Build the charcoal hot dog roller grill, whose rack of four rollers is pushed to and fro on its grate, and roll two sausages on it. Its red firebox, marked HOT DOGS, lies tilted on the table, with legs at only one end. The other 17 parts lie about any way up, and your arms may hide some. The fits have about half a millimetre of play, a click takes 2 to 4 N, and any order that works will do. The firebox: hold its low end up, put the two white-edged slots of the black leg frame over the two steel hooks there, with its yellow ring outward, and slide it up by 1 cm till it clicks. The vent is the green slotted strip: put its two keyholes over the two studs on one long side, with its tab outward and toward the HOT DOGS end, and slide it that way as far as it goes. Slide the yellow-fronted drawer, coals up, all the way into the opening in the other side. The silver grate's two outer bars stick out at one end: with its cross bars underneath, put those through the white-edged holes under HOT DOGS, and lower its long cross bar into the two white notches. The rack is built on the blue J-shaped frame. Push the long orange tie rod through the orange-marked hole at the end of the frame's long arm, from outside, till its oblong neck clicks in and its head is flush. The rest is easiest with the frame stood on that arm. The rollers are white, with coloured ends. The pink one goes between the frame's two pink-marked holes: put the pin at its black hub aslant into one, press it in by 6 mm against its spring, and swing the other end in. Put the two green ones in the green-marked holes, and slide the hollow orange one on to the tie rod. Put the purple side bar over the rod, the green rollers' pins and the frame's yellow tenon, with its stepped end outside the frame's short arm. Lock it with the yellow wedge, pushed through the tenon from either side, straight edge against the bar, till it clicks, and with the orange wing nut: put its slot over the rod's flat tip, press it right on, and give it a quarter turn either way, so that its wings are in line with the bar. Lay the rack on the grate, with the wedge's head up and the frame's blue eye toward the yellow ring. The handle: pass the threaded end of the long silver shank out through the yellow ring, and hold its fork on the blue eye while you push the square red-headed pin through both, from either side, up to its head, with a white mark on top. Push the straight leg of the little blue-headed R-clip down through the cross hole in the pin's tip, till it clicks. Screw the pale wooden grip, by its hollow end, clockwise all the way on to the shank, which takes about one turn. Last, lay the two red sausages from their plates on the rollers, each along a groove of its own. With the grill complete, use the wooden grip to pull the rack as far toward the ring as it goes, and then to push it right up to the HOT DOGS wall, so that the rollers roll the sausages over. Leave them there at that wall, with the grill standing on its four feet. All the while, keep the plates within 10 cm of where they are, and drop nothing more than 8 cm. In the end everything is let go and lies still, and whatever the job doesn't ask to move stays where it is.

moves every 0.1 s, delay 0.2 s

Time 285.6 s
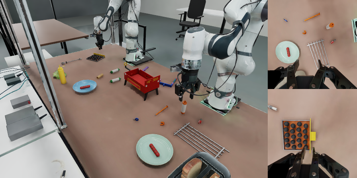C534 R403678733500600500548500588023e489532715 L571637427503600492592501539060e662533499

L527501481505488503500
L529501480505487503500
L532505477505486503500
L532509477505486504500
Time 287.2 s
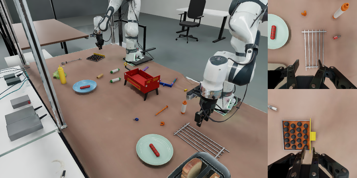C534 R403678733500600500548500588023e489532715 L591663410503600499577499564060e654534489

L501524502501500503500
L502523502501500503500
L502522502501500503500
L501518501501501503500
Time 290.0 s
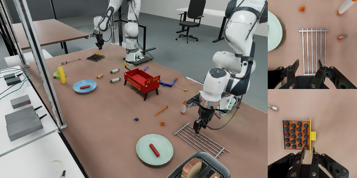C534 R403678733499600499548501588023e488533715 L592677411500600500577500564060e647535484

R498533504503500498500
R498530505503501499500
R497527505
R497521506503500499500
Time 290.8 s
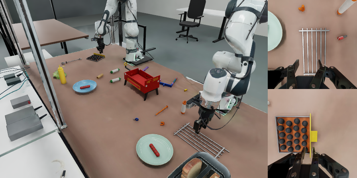C534 R404689732500600497549503587023e475534710 L592676411500600500577500564060e647535483

R494518504504500500500
R495517505504500499500
R495515505504500499500
R495513506504500499500
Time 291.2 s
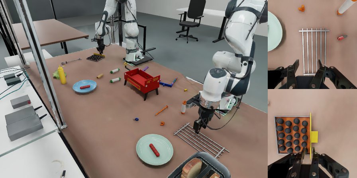C534 R404692732499600497549503587023e472535709 L591676411500600500577500564060e647535484

R495511506504500499500
R495510506503500500500
R495509506503500500500
R495509506503500500500
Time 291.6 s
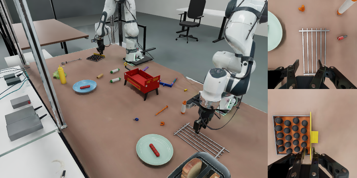C534 R404693732500600497549503587023e470535708 L592676411500600500577500564060e647535484

R496509507504500499500
R496509507504500499500
R496509507504500499500
R496509507504500499500
R496509507504500499500
R496509507504500499500
R496509506503500499500
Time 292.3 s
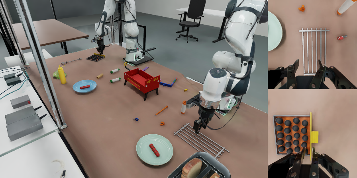C534 R404693732499600497549503587023e469535708 L591676411500600500577500564060e647535484

R498507504
R498505501
R499502500
hold
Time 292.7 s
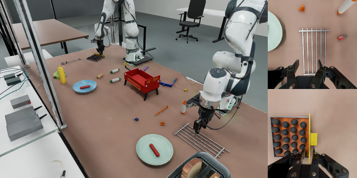C534 R403695733500600500548500588023e466536706 L591676411500600500577500564060e647535484

R499500498
R500500498
R500500498
R500500498
R500500498
R500500498
R500500498
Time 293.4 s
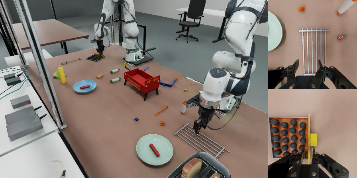C534 R403695734501600500548500588023e465537706 L591676411500600500577500564060e647535484

hold
hold
hold
hold
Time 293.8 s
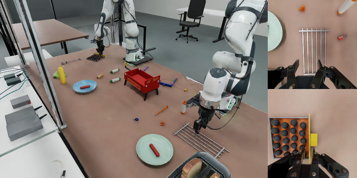C534 R403695733500600500549500587023e465537706 L591676411500600500577500564060e647535484

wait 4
R502500500
R502499500
R502499500
R502499500
R502499500
R502499500
R502499500
R502499500
hold
hold
hold
R500498500500500500477
R500498500500500500477
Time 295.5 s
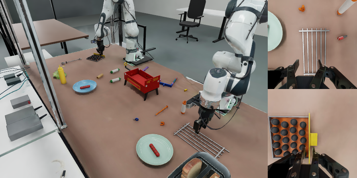C534 R403695733500600500549500587023e465537706 L591676411500600500577500564060e647535484

R500499499500500500478
R500499499500500500493
hold
hold
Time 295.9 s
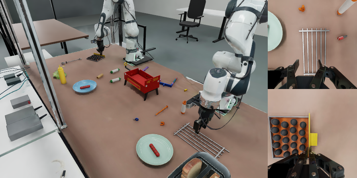C534 R403695733500600500549500587003e465537706 L591676411500600500577500564060e647535484

hold
hold
hold
hold
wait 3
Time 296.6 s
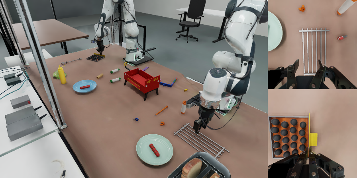C534 R403695733500600500548500588003e465537706 L591676411500600500577500564060e647535484

hold
hold
hold
hold
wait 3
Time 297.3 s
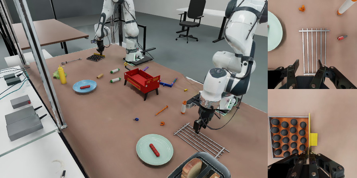C534 R403695733500600500549500587003e465536706 L591676411500600500577500564060e647535484

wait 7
R498488499
R496477498500499500498
R488468494500496501498
R480462488499493501498
R470464481499489501498
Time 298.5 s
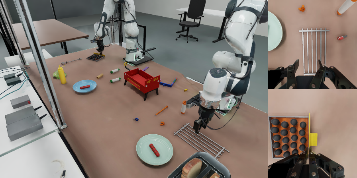C534 R403693734501600502547498588003e468536707 L591676411500600500577500564060e647535484

R464468478500486500498
R461475479502485500498
R460479477503484499498
R460482476504482499498
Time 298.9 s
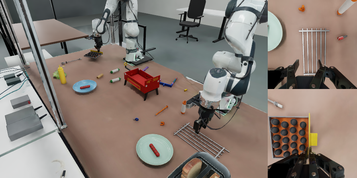C534 R396682728499600500538500592003e478533711 L591676411500600500577500564060e647535484

R460482474504481498498
R469488483503485498498
R470489481503486498498
R470489479503485498498
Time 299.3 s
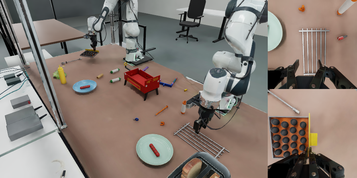C534 R387675720498600501524499597003e478533709 L591676411500600500577500564060e647535484

R466487473504483498498
R472492478504486498498
R471491474504486498498
R472491473504485497498
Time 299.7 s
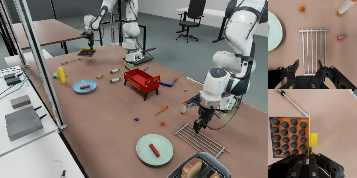C534 R380670713497600502512498599003e478533708 L591676411500600500577500564060e647535484

R469489468504483497498
R473494475504486497498
R473494472504486498498
R473495469504485498498
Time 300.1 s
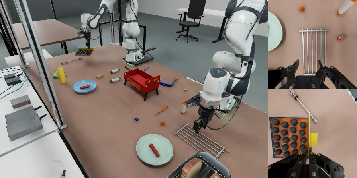C534 R375664705497600503500497600003e477533707 L591676411500600500577500564060e647535484

R472492464504483497498
R476496471504487497498
R476496468504486497498
R476495465504485497498
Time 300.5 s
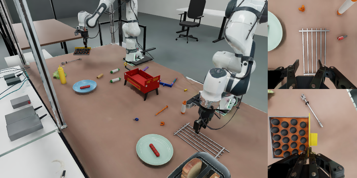C534 R370659697496600504488496599003e477533705 L591676411500600500577500564060e647535484

R476493459504484497498
R479497465504487498498
R480496463504487498498
R481496461504485497498
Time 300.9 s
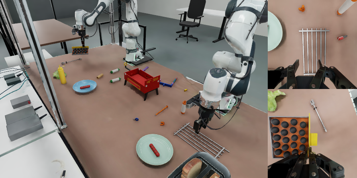C534 R367653688495600505477494597003e476533703 L591676411500600500577500564060e647535484

R481493456504483497498
R482497464504487497498
R483496461504487498498
R485496459504486498498
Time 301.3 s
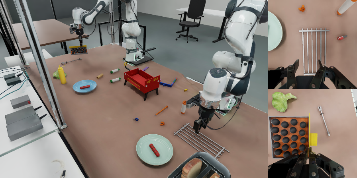C534 R364648679494600506466493594003e475534701 L591676411500600500577500564060e647535484

R486494453504484497498
R487498461504487497498
R488497459504486497498
R489497457504485497498
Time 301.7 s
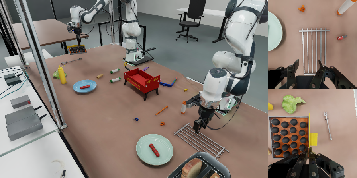C534 R363643669493600506456491590003e475534699 L591676411500600500577500564060e647535484

R490494451504484497498
R490499459503487498498
R491498456503486498498
R493497455504485498498
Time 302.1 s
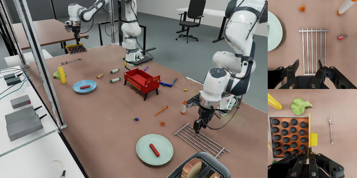C534 R362637659493599507447490584003e475534697 L591676411500600500577500564060e647535484

R495495450504484497498
R495499457504487497498
R496500454503486497498
R497502451503485497498
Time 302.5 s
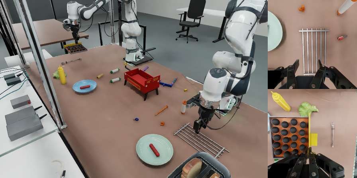C534 R363632650491599507438489578003e474534695 L591676411500600500577500564060e647535484

R499502447504484497498
R501506440504483497498
R503510437504482497498
R503514437503482497498
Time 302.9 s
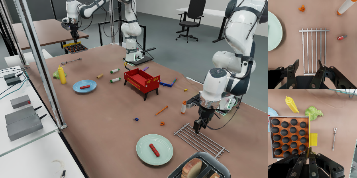C534 R365628640491599507430488571003e474535693 L591676411500600500577500564060e647535484

R504519438503482497498
R505523439503482497498
R507526438503482497498
R503524451503486497498
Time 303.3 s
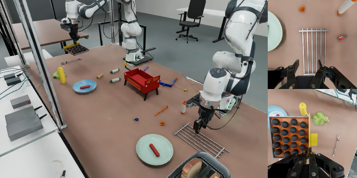C534 R368626626489599507421487560003e473536688 L591676411500600500577500564060e647535484

R505525450503486497498
R506525449503486497498
R510527443503484497498
R507525451502487497498
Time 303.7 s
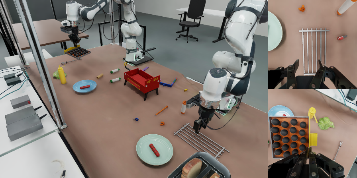C534 R371629615489599507415487551003e471537684 L591676411500600500577500564060e647535484

R510526450502486497498
R511527449502485497498
R514529444502484497498
R511527452502487497498
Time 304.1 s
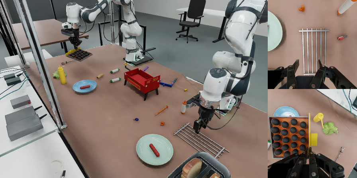C534 R375631605488599507410487542003e470539680 L591676411500600500577500564060e647535484

R513528450502487497498
R515530449502486497498
R518531445502484497498
R514529453501487497498
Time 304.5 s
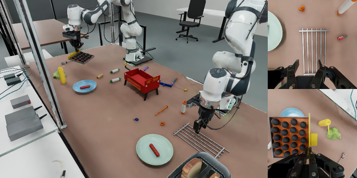C534 R380633595488599506406487532003e469540676 L591676411500600500577500564060e647535484

R517530452501486497498
R519531451501485497498
R522532446501484497498
R518530453501487497498
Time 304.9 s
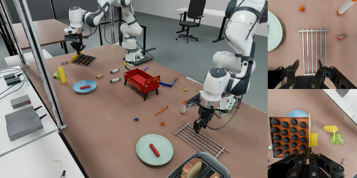C534 R385635586488599506403487523003e468542673 L591676411500600500577500564060e647535484

R520531452501487497498
R522532451501486497498
R526534448501484496498
R521532455501487497498
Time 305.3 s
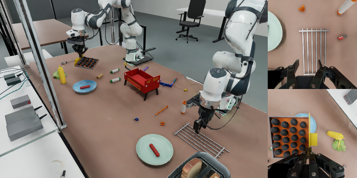C534 R391638577488599505402488513003e468544669 L591676411500600500577500564060e647535484

R523533455500487497498
R526534454500486496498
R531535450500485496498
R525532457501487496498
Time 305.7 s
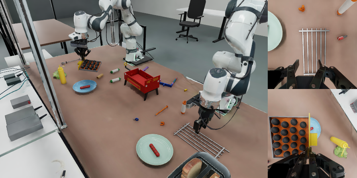C534 R398641568489599505401488503003e468546665 L591676411500600500577500564060e647535484

R527533456501487496498
R529535456501486496498
R534536454501485496498
R529534461501488496498
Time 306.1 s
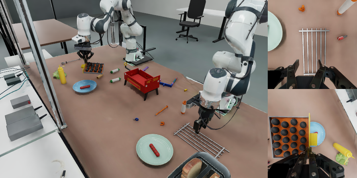C534 R405644560489599504401489494003e468548661 L591676411500600500577500564060e647535484

R531535460500488496498
R533535459500487495498
R538537457500485495498
R531534463500488496498
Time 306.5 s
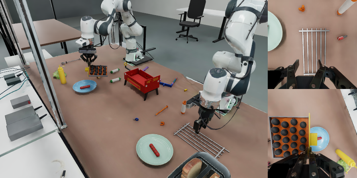C534 R413647553490599503402490485003e469550658 L591676411500600500577500564060e647535484

R534535462500488496498
R536536462500487495498
R542538459500485495498
R534535465500488495498
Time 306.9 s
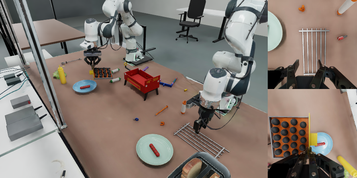C534 R422650546491600502403491476003e470552655 L591676411500600500577500564060e647535484

R536536465501488495498
R538537465501487495498
R544538463500486495498
R537536468501488495498
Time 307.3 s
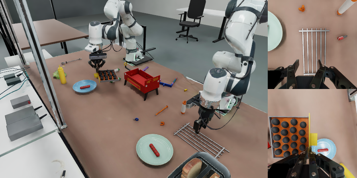C534 R431653540492600501406493467003e471555651 L591676411500600500577500564060e647535484

R540537469500488495498
R542537469500487495498
R547539467500486494498
R539536471501489494498
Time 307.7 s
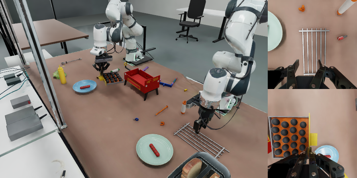C534 R440656535493600501409494458003e472558648 L591676411500600500577500564060e647535484

R539538473501489494498
R536538475501490495498
R536539477501490495498
R533537479500491495498
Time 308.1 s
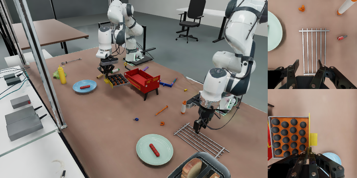C534 R449660530494600500413495451003e473560645 L591676411500600500577500564060e647535484

R530537481500492495498
R525537484500493495498
R523536486501494495498
R521536487501494495498
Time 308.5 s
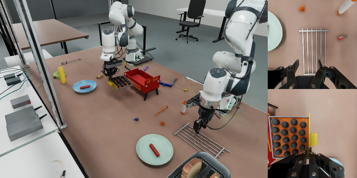C534 R455663527495600500416496446003e474562643 L591676411500600500577500564060e647535484

R520534487500495495498
R519534488500495495498
R518535489500496496498
R518536491501496496498
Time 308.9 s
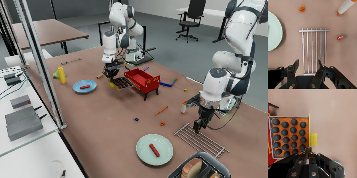C534 R458666527496600500417496444003e475563642 L591676411500600500577500564060e647535484

R517535492501496496498
R517532492501497496498
R516530492500497496498
R515528492500497496498
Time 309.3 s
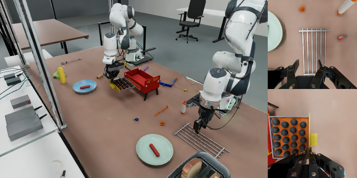C534 R458668526496600500417496444003e475564641 L591676411500600500577500564060e647535484

R515527492500497496498
R515527493501497496498
R515527494501497496498
R515527494501497496498
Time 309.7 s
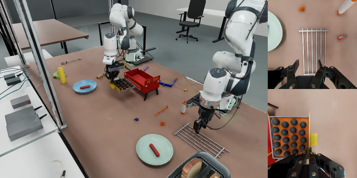C534 R458668526496600499418496444003e475565641 L591676411500600500577500564060e647535484

R515527494501497496498
R515527494501497496498
R515527494501497496498
R514526494501497496498
R510521494501498497498
R505513495
R502505495
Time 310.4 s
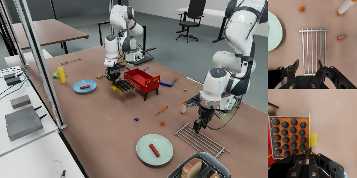C534 R461673526497600500419498442003e474566639 L591676411500600500577500564060e647535484

R501500496
R501500497
R502501498
R502501499
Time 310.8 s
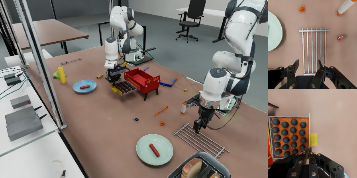C534 R462675525498600500419498442003e474568638 L591676411500600500577500564060e647535484

R502502499
R502502499
R502502499
R502502499
R502502499
R502502499
R502501499
R502501499
hold
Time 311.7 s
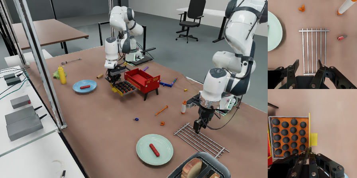C534 R462675524498600500419498441003e474568638 L591676411500600500577500564060e647535484

R502500501
R502499502
R502499502
R502499502
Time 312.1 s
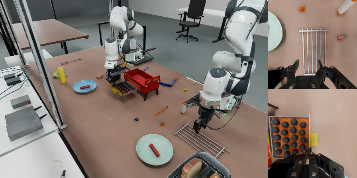C534 R462676524498600500419498441003e474569638 L591676411500600500577500564060e647535484

R504499503
R506500504501500498498
R508500506
R509500507
R509500509501501497498
R510501510501501497498
R508501510
R507500510
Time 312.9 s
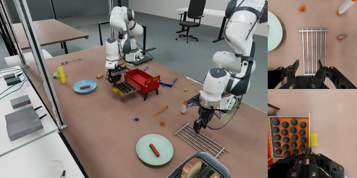C534 R463676524499600500420499441003e474569638 L591676411500600500577500564060e647535484

R505500509
R505499509
R505499509
R505499509
R505499509
R505499509
R503498508
